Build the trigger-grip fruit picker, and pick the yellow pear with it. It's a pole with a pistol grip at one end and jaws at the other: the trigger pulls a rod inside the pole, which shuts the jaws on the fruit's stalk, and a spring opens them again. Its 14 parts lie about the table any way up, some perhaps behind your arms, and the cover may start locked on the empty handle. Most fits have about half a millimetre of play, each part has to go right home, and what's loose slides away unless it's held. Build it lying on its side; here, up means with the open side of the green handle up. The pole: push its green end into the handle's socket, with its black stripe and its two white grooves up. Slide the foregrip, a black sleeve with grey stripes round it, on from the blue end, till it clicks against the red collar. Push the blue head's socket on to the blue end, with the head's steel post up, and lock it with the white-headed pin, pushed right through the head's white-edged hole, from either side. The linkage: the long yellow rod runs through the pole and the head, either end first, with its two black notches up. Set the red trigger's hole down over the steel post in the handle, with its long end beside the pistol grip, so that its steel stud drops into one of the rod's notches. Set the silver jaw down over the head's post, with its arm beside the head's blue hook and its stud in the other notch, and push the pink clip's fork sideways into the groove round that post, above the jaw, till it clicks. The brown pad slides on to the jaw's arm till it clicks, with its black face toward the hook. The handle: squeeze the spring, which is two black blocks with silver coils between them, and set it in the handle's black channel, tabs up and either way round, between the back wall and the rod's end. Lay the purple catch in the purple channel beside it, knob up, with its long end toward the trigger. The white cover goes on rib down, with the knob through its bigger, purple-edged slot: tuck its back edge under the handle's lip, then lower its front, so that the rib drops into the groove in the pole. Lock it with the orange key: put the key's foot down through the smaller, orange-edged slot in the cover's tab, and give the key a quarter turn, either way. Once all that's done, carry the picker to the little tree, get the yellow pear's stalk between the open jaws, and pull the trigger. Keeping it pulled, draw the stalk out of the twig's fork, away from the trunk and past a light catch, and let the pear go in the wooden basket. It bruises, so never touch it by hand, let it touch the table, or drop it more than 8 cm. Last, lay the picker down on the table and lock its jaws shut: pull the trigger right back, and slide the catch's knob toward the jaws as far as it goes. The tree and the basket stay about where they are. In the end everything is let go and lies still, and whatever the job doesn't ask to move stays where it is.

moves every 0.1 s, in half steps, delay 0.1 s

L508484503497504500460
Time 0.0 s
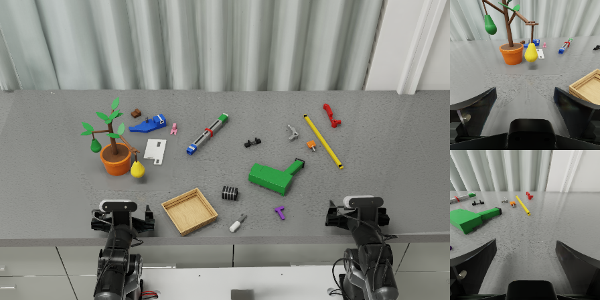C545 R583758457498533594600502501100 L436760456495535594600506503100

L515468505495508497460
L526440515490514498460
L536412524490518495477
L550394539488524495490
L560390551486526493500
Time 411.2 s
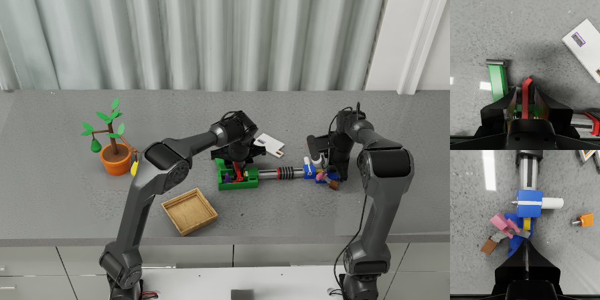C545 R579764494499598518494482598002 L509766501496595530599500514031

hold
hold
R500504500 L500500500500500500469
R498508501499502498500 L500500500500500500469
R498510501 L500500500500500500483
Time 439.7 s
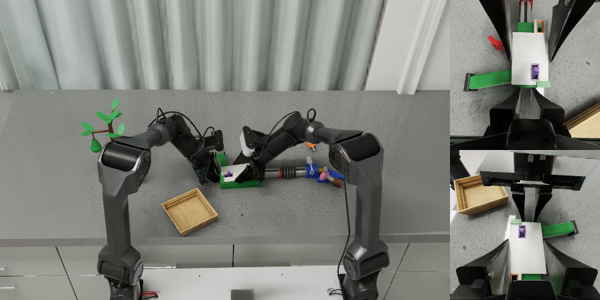C545 R510761489431572495492499600057 L494766489549587502507499400017

R499504496497500508490
R499504496495500507490
R499502496497498505490
R500502494
R500502494
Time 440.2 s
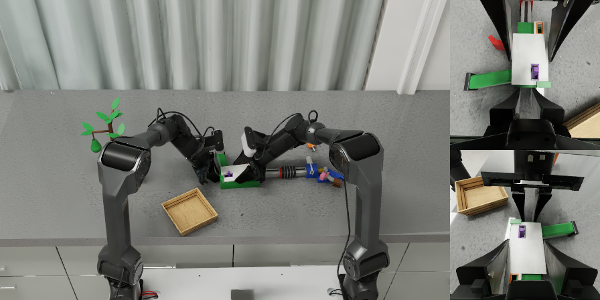C545 R510762489429570495492499600057 L494766490549587503507499400017

R500502494
R499500496
R499500496
R499500496
R499500496
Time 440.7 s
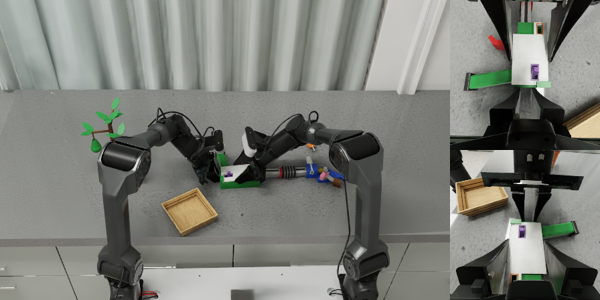C545 R510762489428569494492500600057 L494766490549587503507499400017

hold
R500498497499500498490
R499496496
R502496496
R502494496
R502496496
R502496496
R502496496
R502496496
R500496497
R500496497
R500496497
R502496499
hold
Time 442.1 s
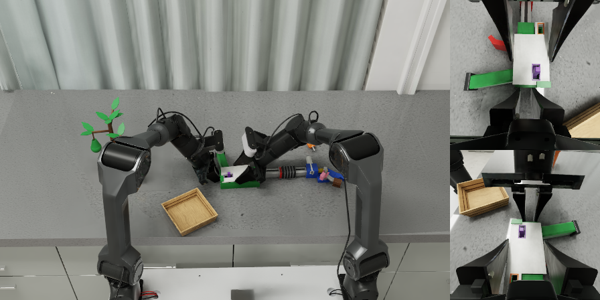C545 R510762488428569493492501600057 L494766490549587503507499400017

hold
R501498504
R500498503
R500498503
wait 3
R500500503501502502490
R501504504501504504490
R500504506501504507490
R500504506501502507490
R500504506501502507490
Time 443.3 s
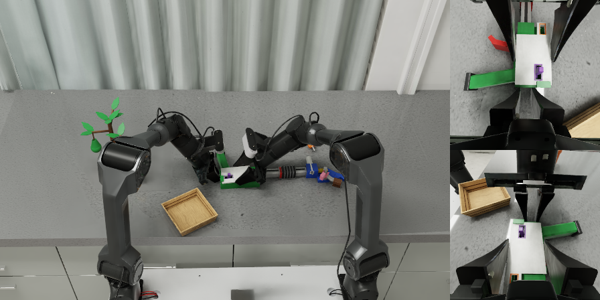C545 R510762488427568493492501600057 L494766490549587503507499400017

R500504506499502508490
R500506506499502508490
R500506506498502507490
R500506506498502507490
R500506506497502508490
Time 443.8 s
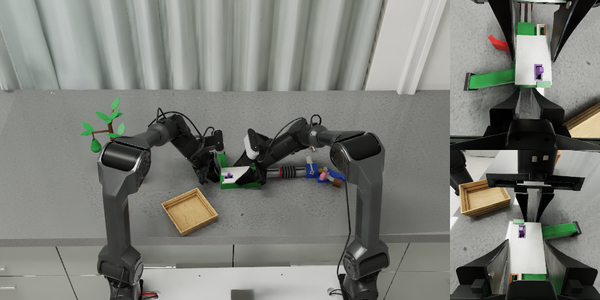C545 R510762488425566494492500600057 L494766490549587503507499400017

R500506506498500507490
R500504506
R498504501
hold
hold
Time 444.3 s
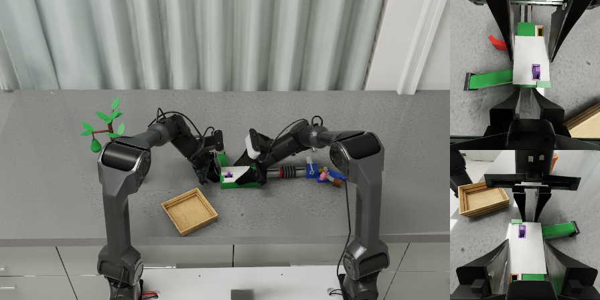C545 R510762488423563495493500600057 L494766490549587503507499400017

hold
hold
hold
R500502500500500500521
R500500500502500499521
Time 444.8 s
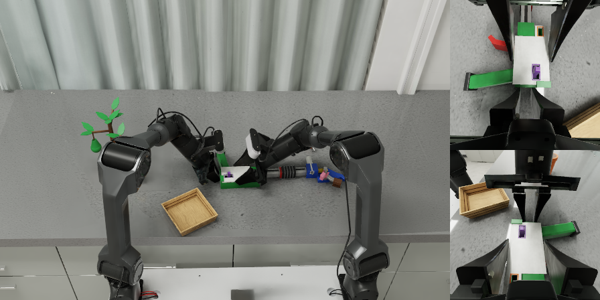C545 R510762488423563494493500600058 L494766490549587503507499400017

R500500500502500499517
R500494500
R508476501 L490482501
R518458503 L480464501
R544444520498516491500 L476442502
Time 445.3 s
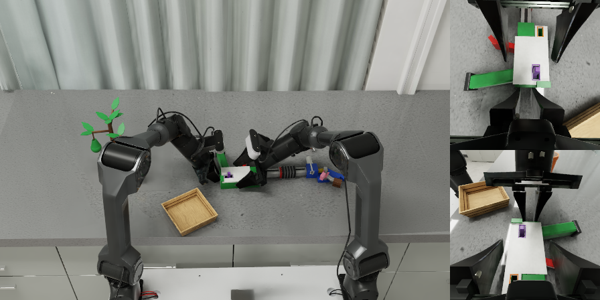C545 R510763488423563494492500600076 L494765489549587503507499400017

R568438536494528484500 L474426501
R596446560488550476500 L479430500
R614454574487564472500 L483442499
R627468583487578472500 L486466499
R634476588491584474500 L487484500
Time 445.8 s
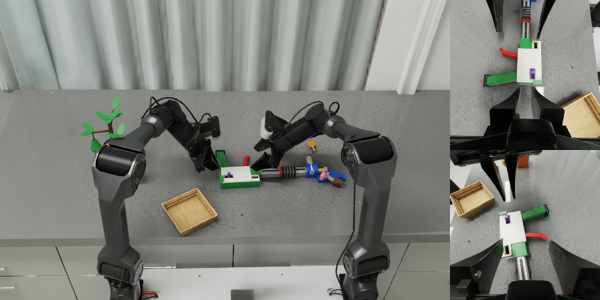C545 R525753497431572507518508598076 L493753490550586503507499400017

R639492591497588479500 L489494502
R642502592501588480500 L488494505
R637512583507582484500 L488494505
R632520571510576487500 L493496504
R619520559512564487500 L496498501
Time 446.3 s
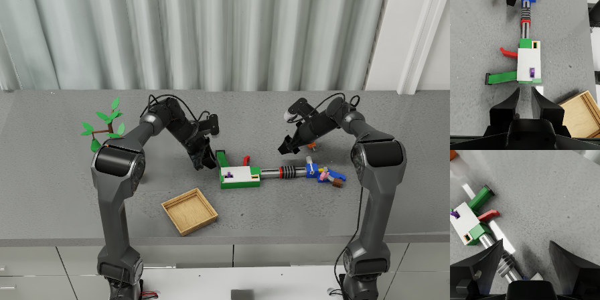C545 R550755510453582532567510573076 L492751490550587503507499400017

R608514552514556488500
R590504544516544488500
R578500539516538488500
R557494530515524490500
R542488527515516490500
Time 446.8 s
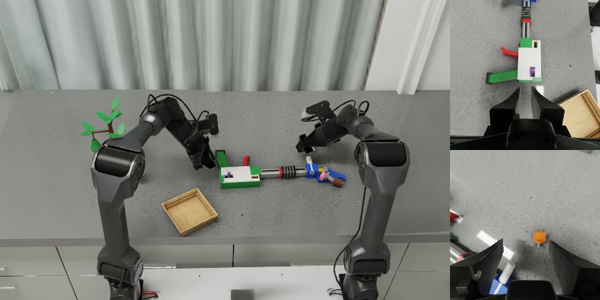C545 R565760516467584543586508551076 L491751490549587503507499400017

R531486524515510490500
R528486523515508490500
R528486523515508490500
R527486522515508490500
R524486519512508492500
